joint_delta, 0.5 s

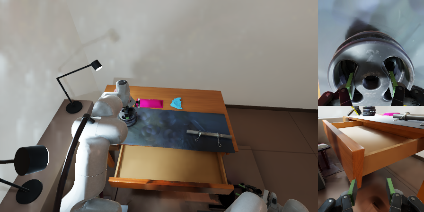R joints 48 -77 -140 -120 -6 111 -140, 220 -515 -63, 51 84 -16, 86 -52 2, 57. L joints -5 41 7 -89 -4 129 83, 700 319 75, -2 1 -100, -98 -18 1, 64. Camera -64 44 1097, 65 2 -76, 6 -100 3

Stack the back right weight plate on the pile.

R467660625357490571580501 L505501497487495515506517
